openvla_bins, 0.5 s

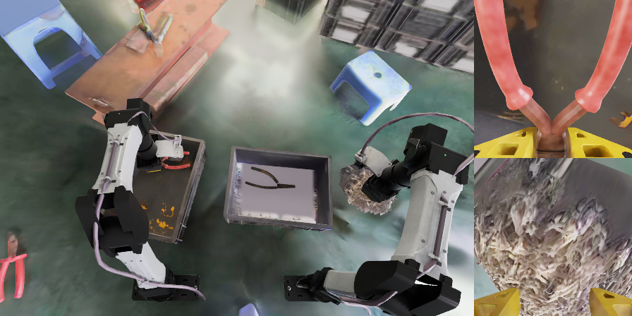R 384 74 701, 3 27 96, 76 -63 16, 43. L -262 14 817, -1 42 91, 18 89 -41, 17. Camera 877, 1 -39 -92

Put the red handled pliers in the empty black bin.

128 128 128 128 128 128 0 127 145 169 120 127 125 0
